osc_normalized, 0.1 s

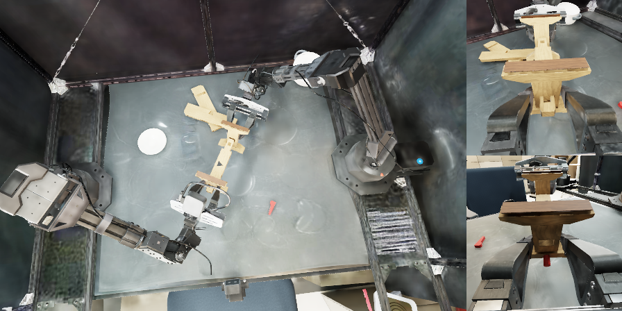R 115 -48 114, -89 46 -1, 46 89 -1, 34. L -41 34 134, 83 -44 -34, -47 -88 0, 33. Camera -222 -22 923, 31 -2 -95, -10 -99 -2

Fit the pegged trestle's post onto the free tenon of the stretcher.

[-0.003, 0.004, 0.003, 0.000, 0.000, 0.000, 1.00, 0.000, 0.000, 0.000, 0.000, 0.000, 0.000, 1.00]
